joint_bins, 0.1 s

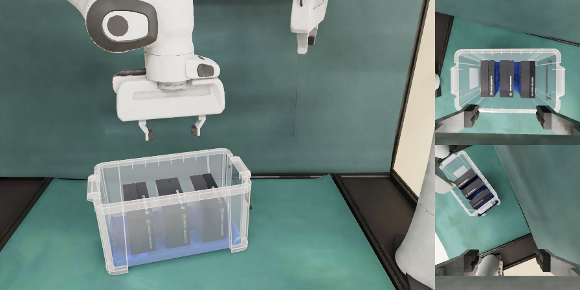R joints -14 -42 -14 -146 -10 105 33, 237 -234 411, 0 -1 -100, 92 -39 1, 78. L joints 5 -12 -5 -145 -2 133 -43, 108 44 266, -1 1 -100, 24 -97 -1, 77. Camera -594 -30 563, 91 -2 -42, -2 -100 0

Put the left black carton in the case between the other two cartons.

128 128 128 128 128 128 128 255 128 128 128 128 128 128 128 254
